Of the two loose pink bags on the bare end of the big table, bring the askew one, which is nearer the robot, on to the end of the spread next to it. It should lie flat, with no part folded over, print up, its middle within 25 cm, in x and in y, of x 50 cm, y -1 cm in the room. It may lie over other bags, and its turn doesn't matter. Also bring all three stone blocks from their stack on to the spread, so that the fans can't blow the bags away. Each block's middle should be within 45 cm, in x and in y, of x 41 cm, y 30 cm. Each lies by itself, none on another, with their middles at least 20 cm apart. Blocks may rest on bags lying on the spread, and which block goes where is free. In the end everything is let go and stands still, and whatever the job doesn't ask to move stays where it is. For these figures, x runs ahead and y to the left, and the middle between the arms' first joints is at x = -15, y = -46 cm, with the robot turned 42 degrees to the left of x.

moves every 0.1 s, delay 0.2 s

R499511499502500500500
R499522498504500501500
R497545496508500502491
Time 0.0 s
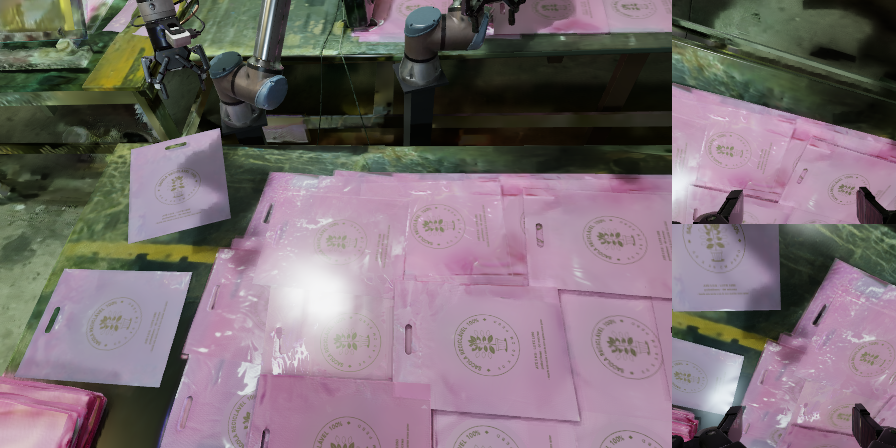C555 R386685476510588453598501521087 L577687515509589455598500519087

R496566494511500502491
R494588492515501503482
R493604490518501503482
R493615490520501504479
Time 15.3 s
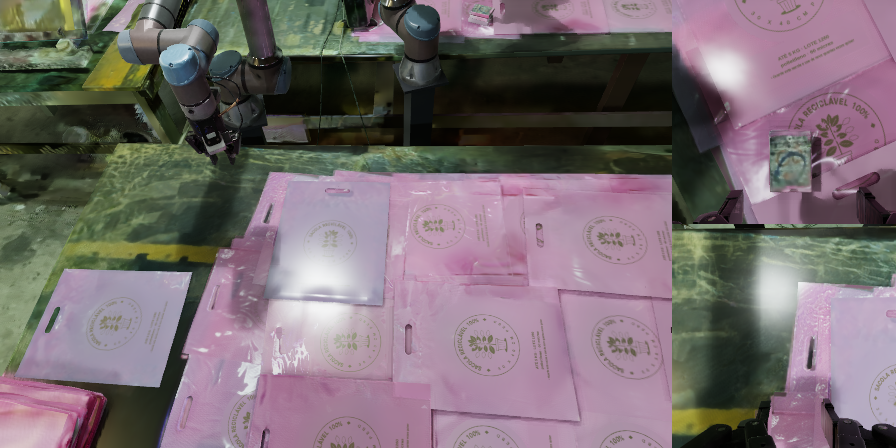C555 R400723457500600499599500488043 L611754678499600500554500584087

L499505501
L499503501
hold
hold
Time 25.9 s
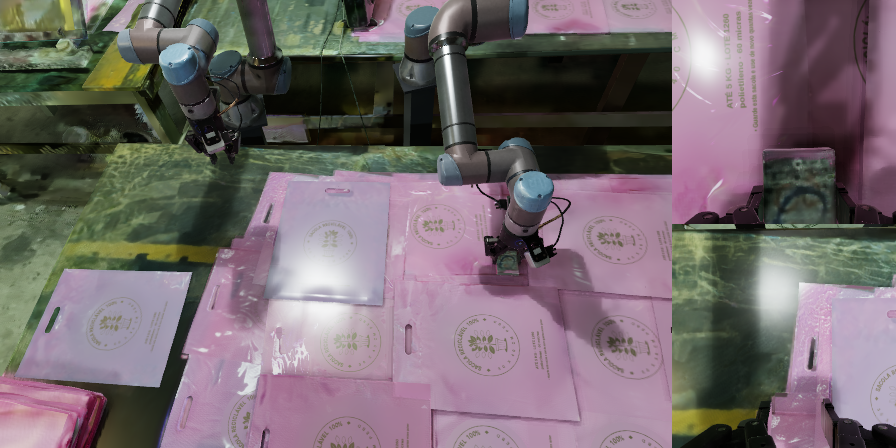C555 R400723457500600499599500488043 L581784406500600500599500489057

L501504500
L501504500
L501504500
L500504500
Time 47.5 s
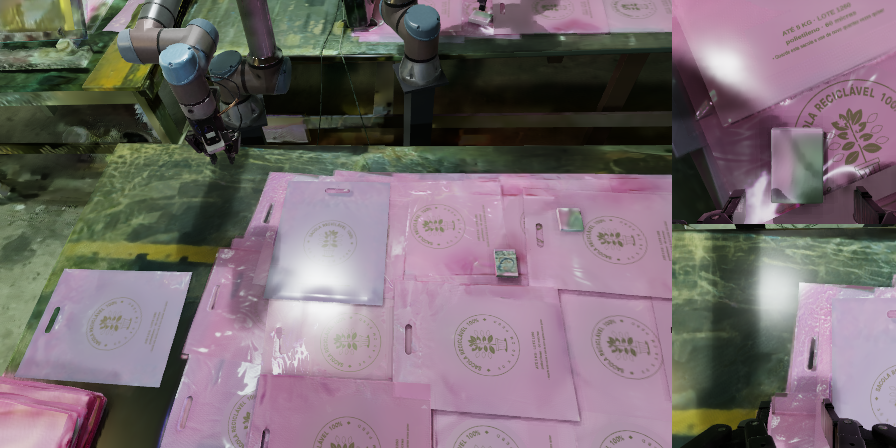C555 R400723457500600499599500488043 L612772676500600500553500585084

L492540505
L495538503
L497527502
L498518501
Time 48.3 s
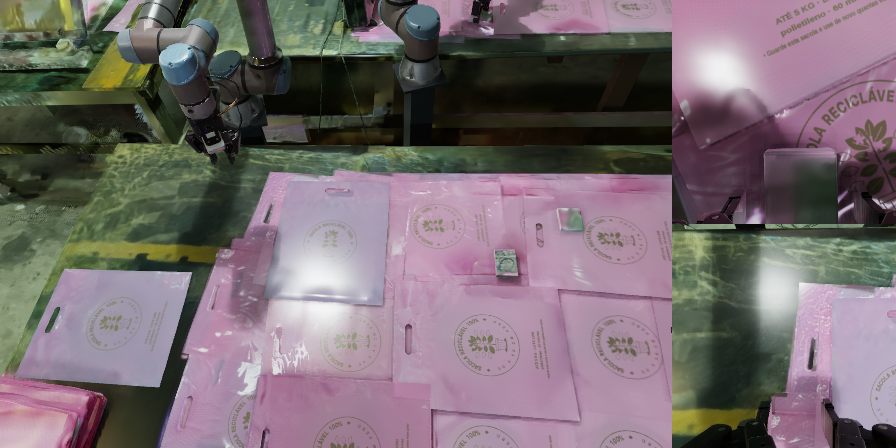C555 R400723457500600499599500488043 L609785678500600500555500583084

L500500500500500500460
hold
L500499500500500500460
L500499500500500500460
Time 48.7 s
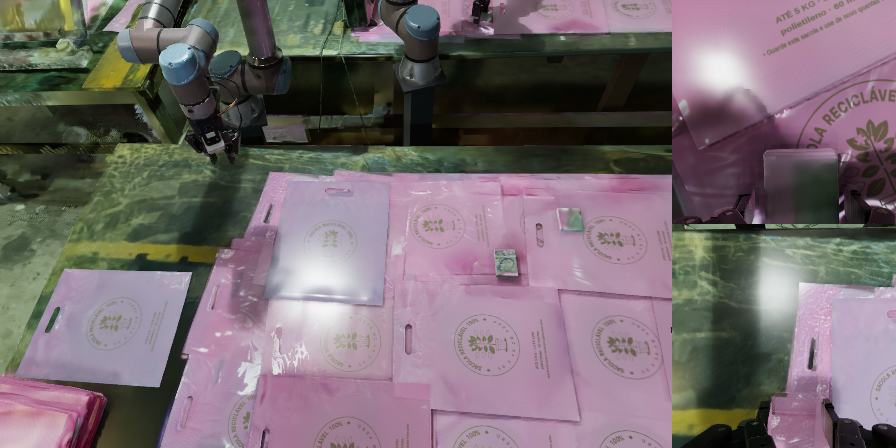C555 R400723457500600499599500488043 L609786678500600500555500583058

L500500500500500500460
L500500500500500500460
L500500500500500500460
hold
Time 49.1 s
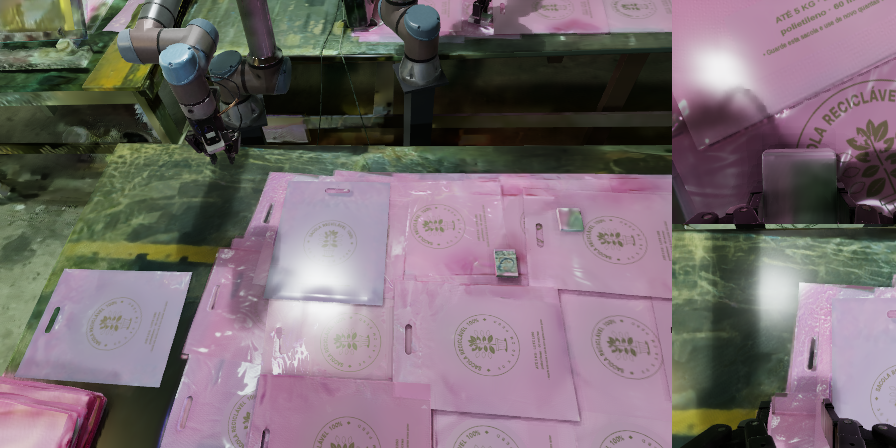C555 R400723457500600499599500488043 L609786678500600500555500583057

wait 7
L500489500
L500478500
L501456497
L503436494
L508431472500504499490
L513432450500507499490
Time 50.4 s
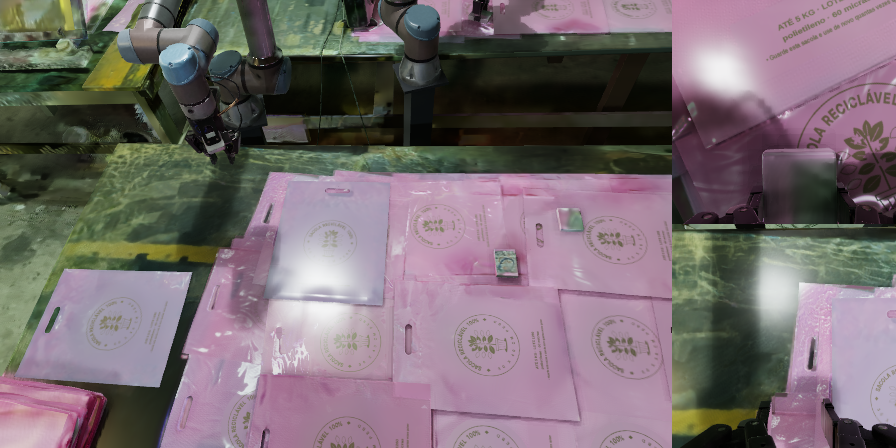C555 R400723457500600499599500488043 L609779677499600500555500583057

L518450423500511499490
L522467404500514500490
L524482391500516500490
L524493383500517500490
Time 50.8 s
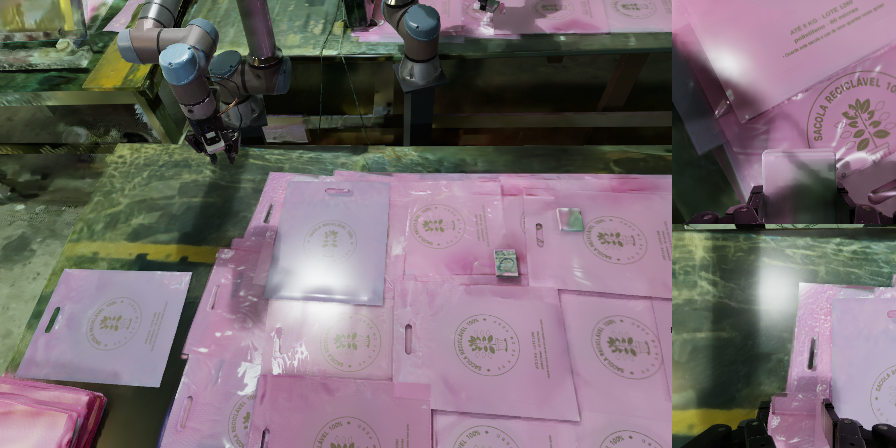C555 R400723457500600499599500488043 L613764665500600500560500580057

L524498380500517500490
L524501378500517500490
L519502376500517500490
L515502375500517500490
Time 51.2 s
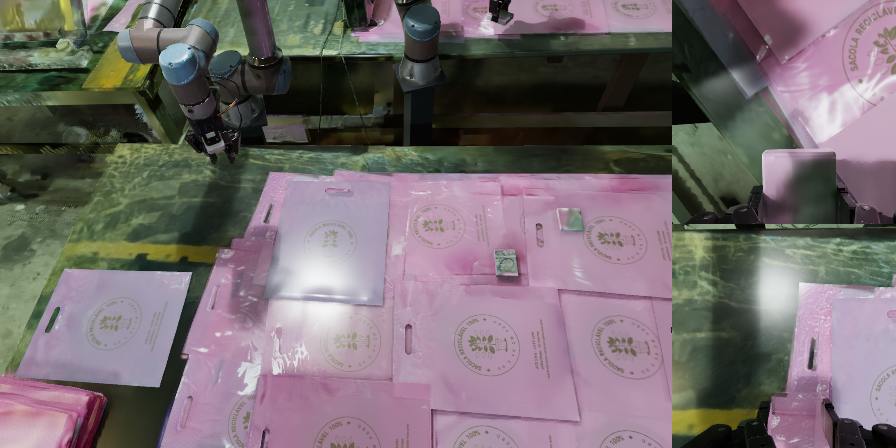C555 R400723457500600499599500488043 L619763636500600500571500571057

L506502374500517500490
L498502374500517500490
L487502375500516500490
L479502376500516500490
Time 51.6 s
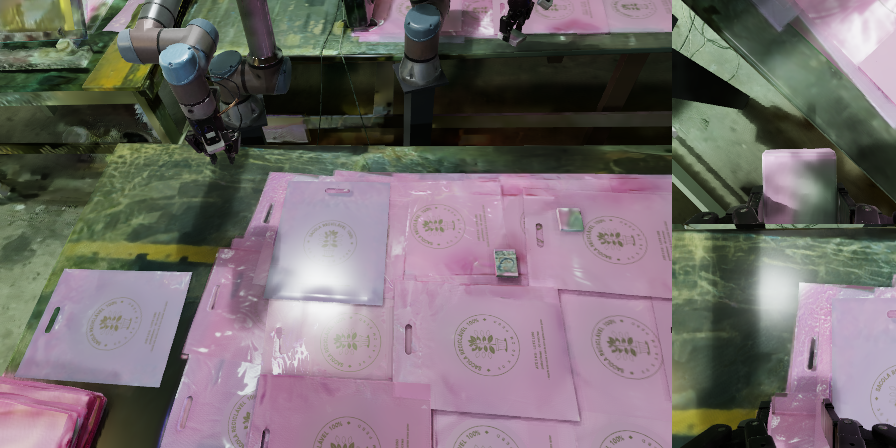C555 R400723457500600499599500488043 L622763606500600500580500560057

L469502378500517500490
L461502380500518500490
L455502381500518500490
L452501382499518500490
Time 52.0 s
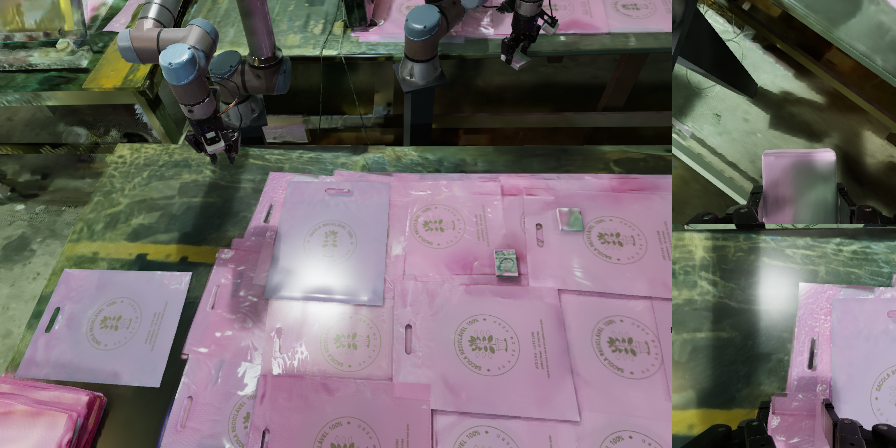C555 R400723457500600499599500488043 L617764577499600500588500548057

L450501382499517500490
L448501382499517500490
L448501382499517500490
L447501383500517500490
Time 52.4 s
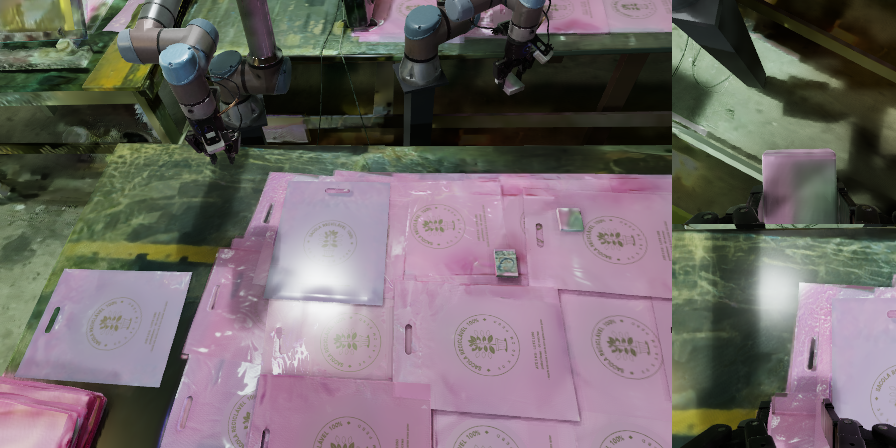C555 R400723457500600499599500488043 L606764549499600500594500535057

L447501383500517500490
L447501383500517500490
L447502383500517500490
L447502382499517500490
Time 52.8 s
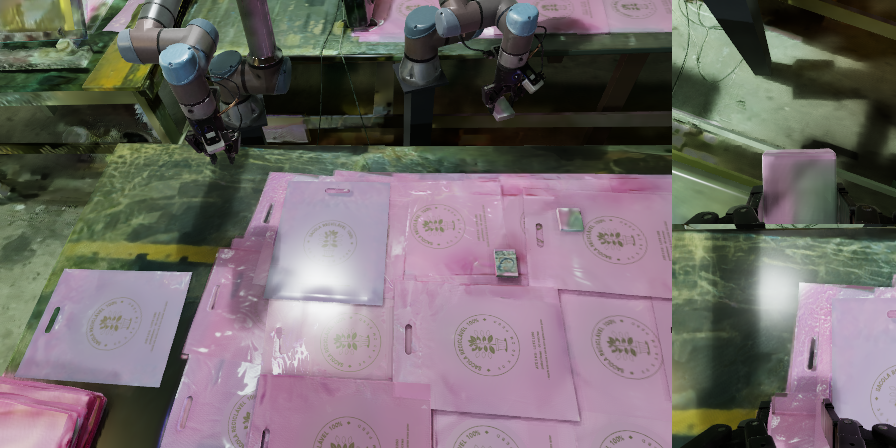C555 R400723457500600499599500488043 L594765521499600500598501521057

L447502382499517500490
L448502382499517500490
L448504383499518500490
L448507385500520500490
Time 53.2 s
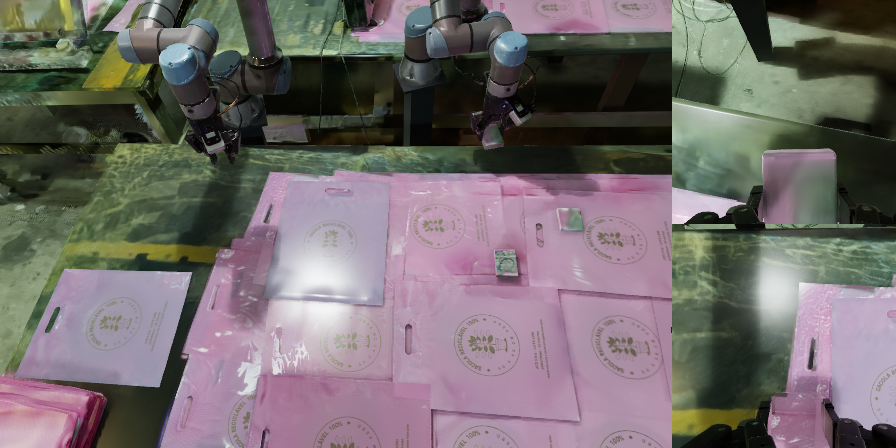C555 R400723457500600499599500488043 L581765494499600500600501507057

L457526406500515500490
L466544426500511500490
L478554452500506500490
L487558471500503500490
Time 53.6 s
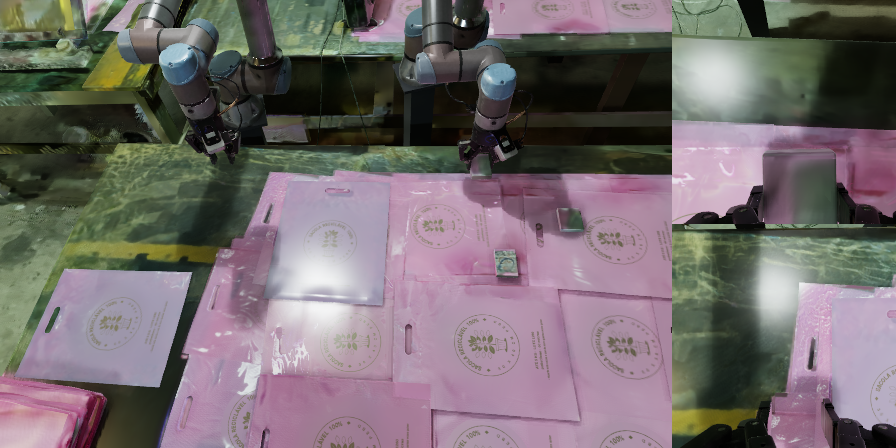C555 R400723457500600499599500488043 L570769468499600500600501493057

L493550485
L496540492
L498527497
L498517499
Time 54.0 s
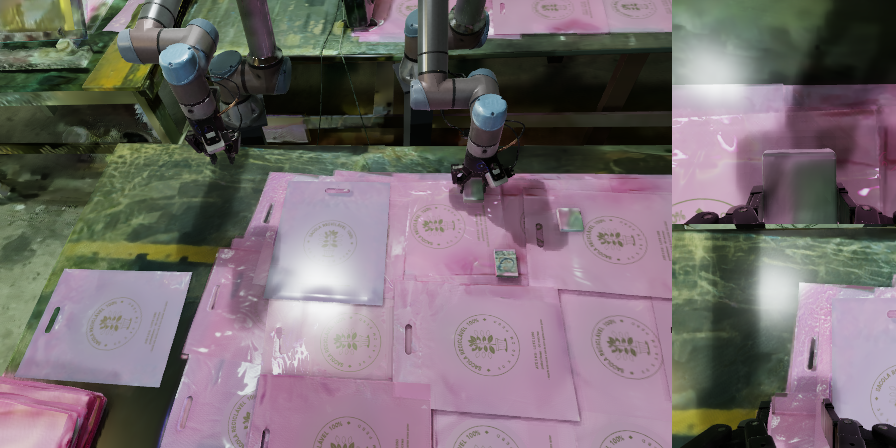C555 R400723457500600499599500488043 L567781462499600500600501490057

L499509499
L499505499
L499503500
L499502500
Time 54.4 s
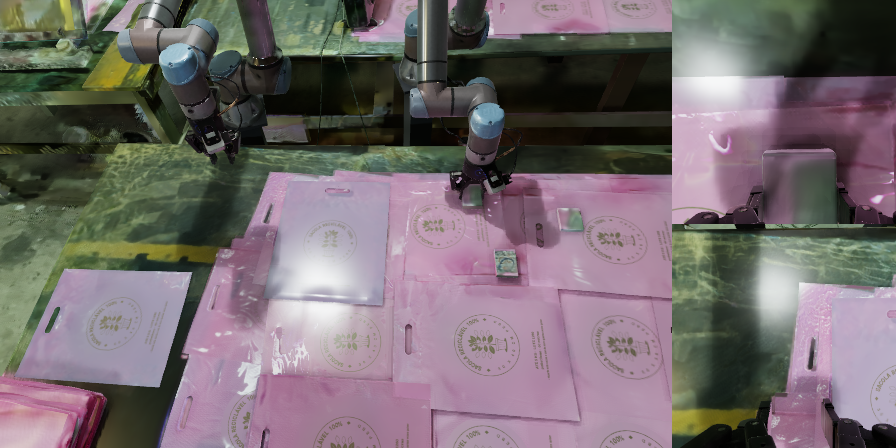C555 R400723457500600499599500488043 L567785461499600500600501490057

hold
hold
hold
hold
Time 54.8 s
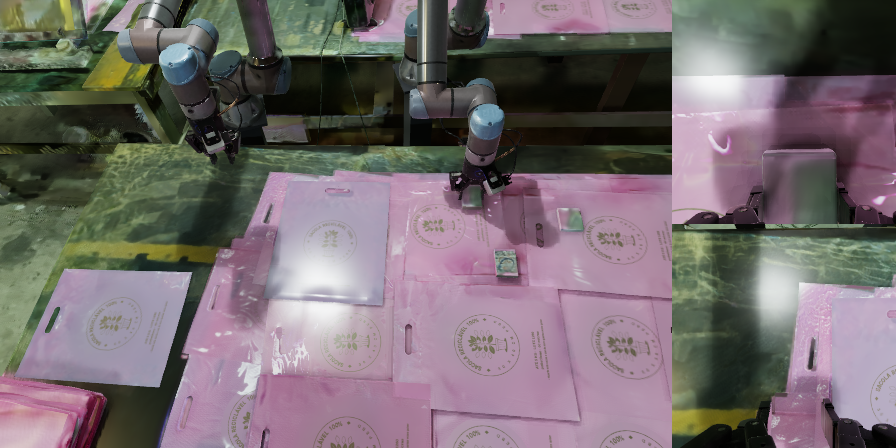C555 R400723457500600499599500488043 L567786461499600500600501490057

hold
L500499500500500500527
L500499500500500500527
L500490500500500500527
L500481500500500500527
L500461501499500500524
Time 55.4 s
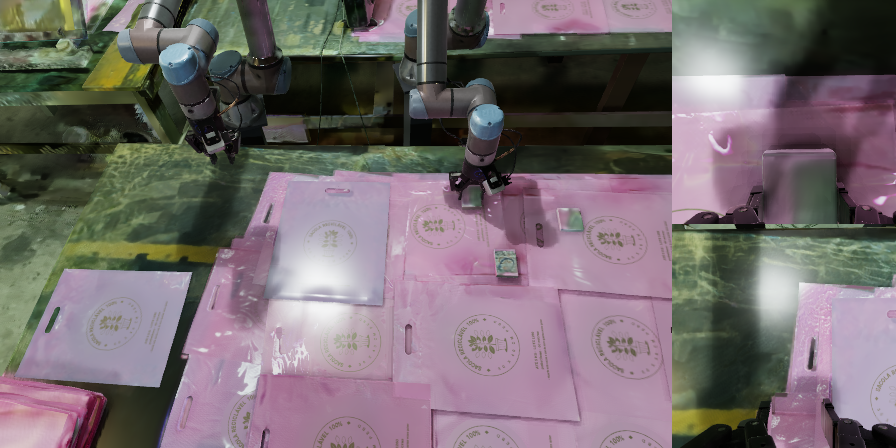C555 R400723457500600499599500488043 L567786461499600500600501490059

L500443502499500500510
L498427512
L496415520
L495414530
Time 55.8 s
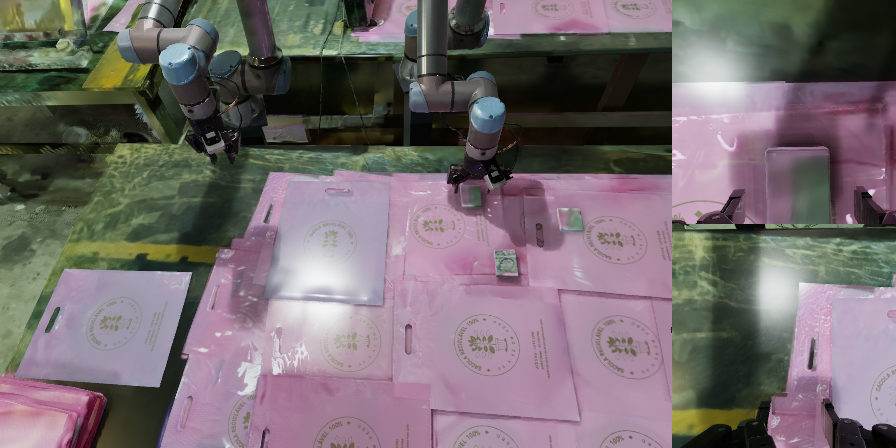C555 R400723457500600499599500488043 L567777462499600500600501490084

L494416536
L494427537
L495436535
L496451529
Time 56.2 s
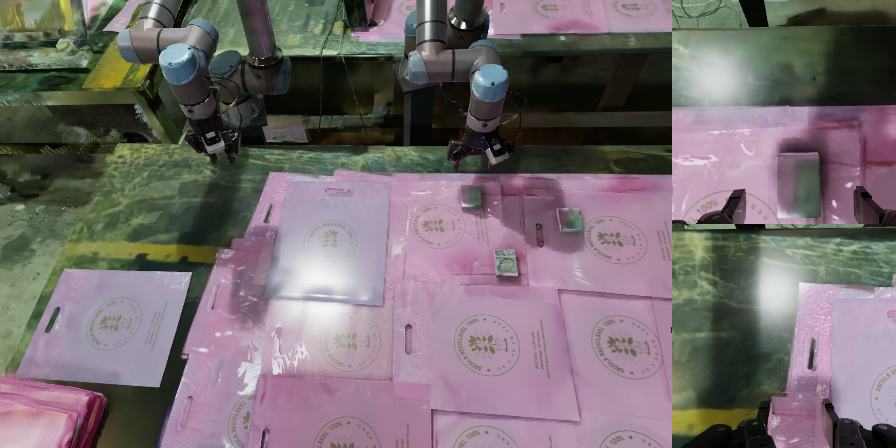C555 R400723457500600499599500488043 L565756469499600500600501490084

L497463523
L498476516
L499485510
L499492505
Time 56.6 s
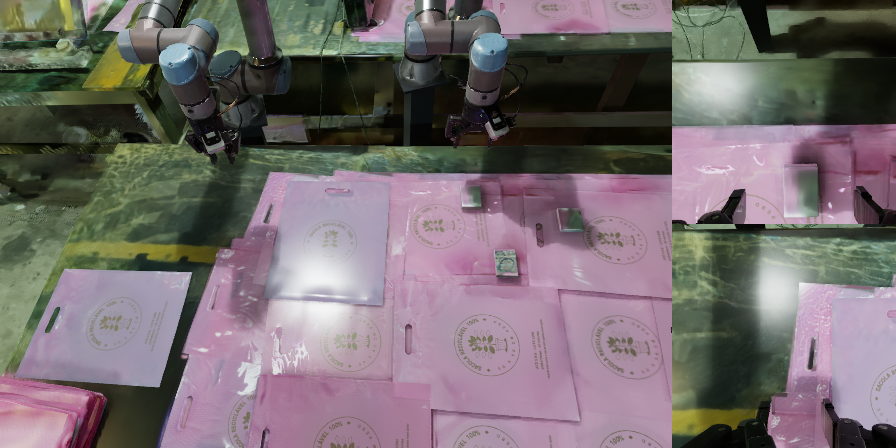C555 R400723457500600499599500488043 L564745476499600500600501490084

L500496503
L500498501
hold
hold
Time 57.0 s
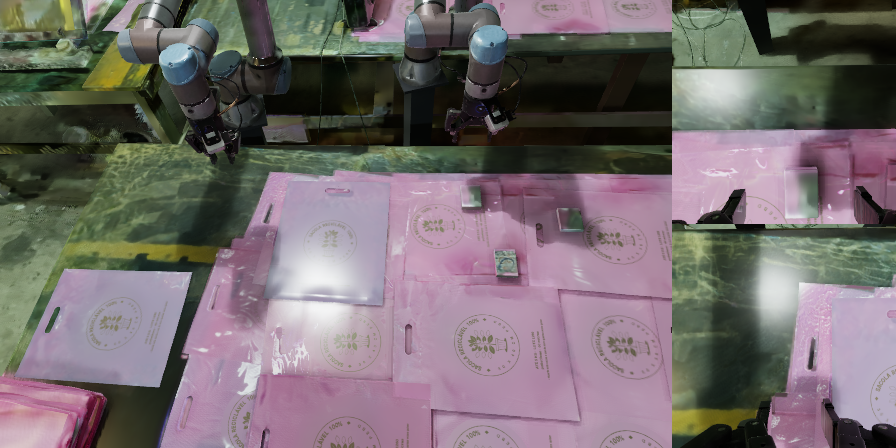C555 R400723457500600499599500488043 L564743477499600500600501490084

hold
hold
hold
hold
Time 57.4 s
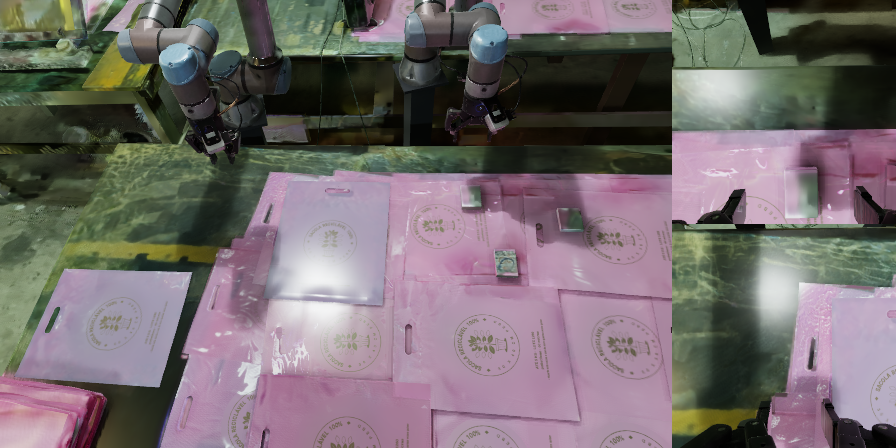C555 R400723457500600499599500488043 L564743477499600500600501490084

hold
hold
hold
hold
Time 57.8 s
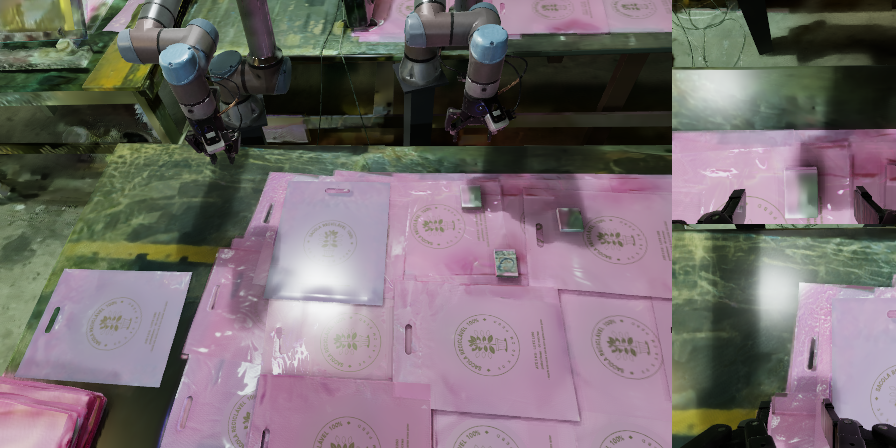C555 R400723457500600499599500488043 L564743477499600500600500490084

hold
hold
hold
hold
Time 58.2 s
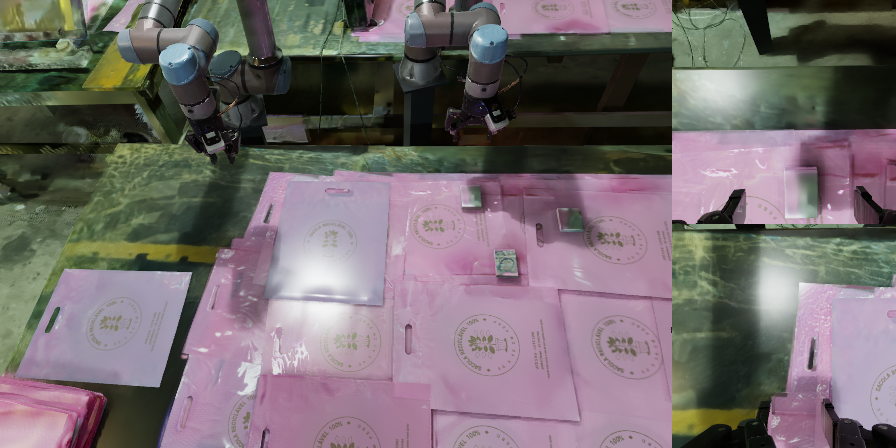C555 R400723457500600499599500488043 L564743477499600500600500490084

done
